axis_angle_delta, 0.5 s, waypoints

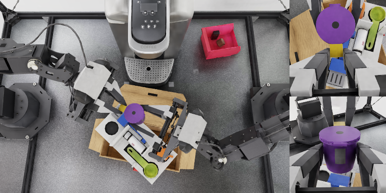R -62 31 271, 41 90 -10, 91 -42 0, 41. L -43 73 284, -30 -66 -69, -91 41 0, 16. Camera -165 1 815, 27 2 -96, 1 -100 -2

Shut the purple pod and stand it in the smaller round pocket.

right position: 0.1 0.0 0.0; rotation: -0.08 -0.99 0.11 0.4; gripper: 6.2
left position: 0.1 -0.1 -0.2; rotation: 0.77 0.40 -0.49 0.2; gripper: 0.1
